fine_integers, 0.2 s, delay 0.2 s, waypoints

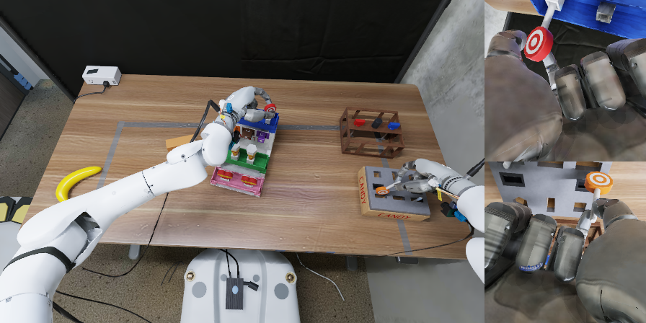R 452 -444 160, -3 23 -97, -80 58 16, 4, tips -55 -158 225, -55 -168 225, -28 -145 132, -7 -147 129, 13 -153 122. L 664 -85 230, 18 -68 -71, 97 25 1, 24, tips -66 150 217, -66 183 218, -33 152 123, -12 153 120, 8 159 113. Camera 157 1 848, 46 0 -89, 1 -100 0
45237,-44421,15954,-13593,27280,3396,413,-5501,-15752,22471,-5503,-16831,22495,-2819,-14525,13172,-717,-14681,12909,1257,-15291,12211,66449,-8541,23004,15053,19396,-6024,2411,-6600,15023,21731,-6602,18280,21794,-3263,15177,12252,-1158,15324,12018,834,15947,11317

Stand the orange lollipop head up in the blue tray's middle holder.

49148,-34386,17954,-12192,24904,8574,0,-5526,-15714,22491,-5501,-16826,22492,-2817,-14520,13177,-716,-14681,12910,1256,-15293,12210,66441,-7541,26004,15107,19375,-6056,2669,-6564,15092,21710,-6574,18211,21776,-3263,15177,12252,-1159,15325,12016,834,15948,11316
